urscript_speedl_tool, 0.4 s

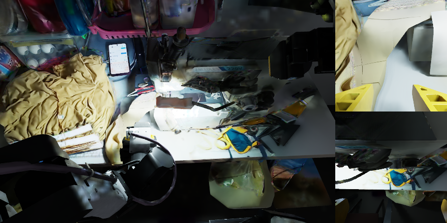R 256 253 243, -3 88 48, 100 0 7, 94. L -71 552 221, -10 47 88, 99 7 8, 40. Camera 649, 2 87 50, 100 -3 0

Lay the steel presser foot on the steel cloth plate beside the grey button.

speedl(in_tool([0.000, 0.000, 0.000, 0.00, 0.00, 0.00]), a=5) # right
rq_move(0) # right
speedl(in_tool([-0.054, 0.213, 0.059, -0.04, -0.11, 0.02]), a=5) # left
rq_move(150) # left
